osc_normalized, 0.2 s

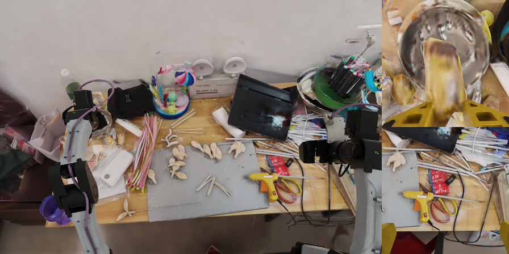R 281 -357 309, 46 0 -89, 1 -100 1, 94. L 539 399 100, 44 16 -88, 40 -92 3, 25. Camera -49 50 1061, 50 -3 -87, -6 -100 0

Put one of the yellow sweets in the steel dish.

[0.000, 0.000, 0.000, 0.000, 0.000, 0.000, -1.00, 0.127, 0.041, 0.003, 0.001, -0.017, -0.051, 0.58]
